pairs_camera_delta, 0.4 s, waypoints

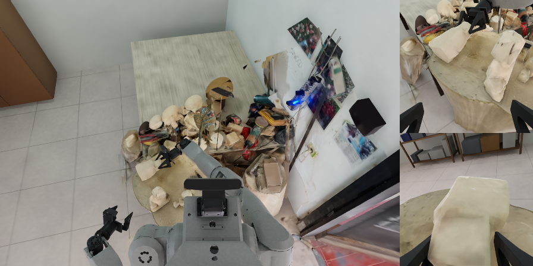R -259 194 1529, -83 56 -3, -43 -60 68, 59. L -388 397 1245, 35 -46 82, 92 32 -21, 89. Camera 1487, -1 -56 -83

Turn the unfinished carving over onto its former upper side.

R: position x=+24 y=+22 z=+35 rotation rx=+2.6 ry=+4.6 rz=-4.3 grip=-43 | L: position x=+0 y=+0 z=+0 grip=+1
